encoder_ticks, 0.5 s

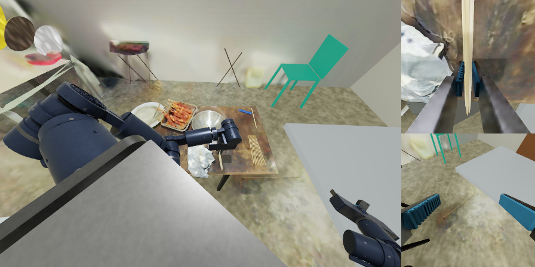R joints 112 -91 72 77 -10 -51 -158, 647 -398 136, 76 2 -65, 2 -100 -1, 92. L joints -108 -109 124 -68 5 94 -83, 494 205 40, 0 0 -100, 71 -71 0, 12. Torso joints 529. Base. Head 41 56. Camera 133 54 809, 42 37 -83, 66 -75 0
3325,1014,2869,2924,1934,1464,245,92,816,804,3463,1271,2105,3120,1101,12,529,0,0,2048,2516,2680

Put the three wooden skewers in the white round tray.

3325,1014,2869,2924,1934,1464,245,92,799,790,3557,1172,2069,3244,1254,8,529,0,0,2048,2515,2679
